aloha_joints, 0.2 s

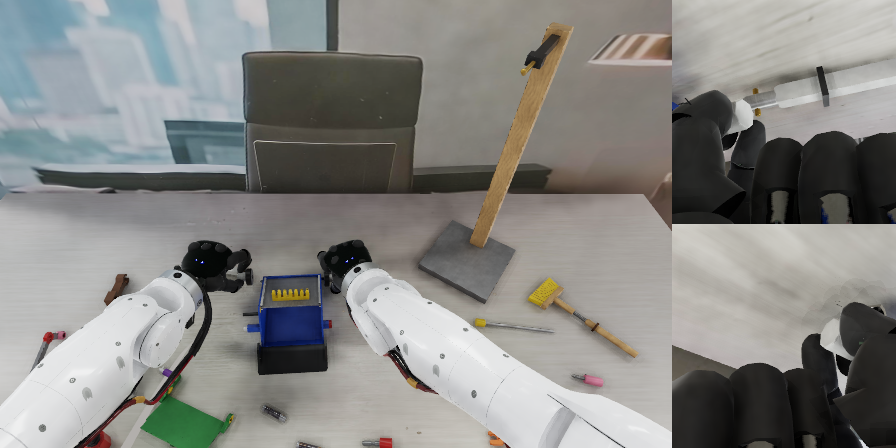R joints -56 -77 30 -55 -63 13 0, 582 -18 21, 17 35 -92, -98 0 -18, 12, tips -11 -135 189, -5 -154 187, -19 -117 104, -8 -115 99, 5 -116 88. L joints 69 -62 -51 -65 60 -2 6, 578 160 34, 20 -52 -83, 98 11 16, 13, tips -12 145 196, -9 161 188, -13 122 113, 1 121 103, 13 122 90. Camera 90 -16 695, 69 -1 -73, -2 -100 0
[1.209, -1.079, -0.899, -1.129, 1.053, -0.033, 0.103, 0.14, -0.012, 0.145, 0.196, -0.009, 0.161, 0.188, -0.013, 0.122, 0.113, 0.001, 0.121, 0.103, 0.013, 0.122, 0.090, -0.985, -1.352, 0.521, -0.956, -1.108, 0.219, -0.002, 0.12, -0.011, -0.135, 0.189, -0.005, -0.154, 0.187, -0.019, -0.117, 0.104, -0.008, -0.115, 0.099, 0.005, -0.116, 0.088]

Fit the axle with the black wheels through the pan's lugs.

[1.223, -1.093, -0.878, -1.093, 1.102, -0.008, 0.190, 0.00, -0.012, 0.145, 0.196, -0.009, 0.161, 0.189, -0.013, 0.122, 0.113, 0.001, 0.121, 0.103, 0.013, 0.122, 0.090, -0.984, -1.359, 0.520, -0.952, -1.109, 0.220, -0.002, 0.00, -0.011, -0.135, 0.189, -0.005, -0.154, 0.187, -0.019, -0.117, 0.104, -0.009, -0.115, 0.098, 0.005, -0.116, 0.088]
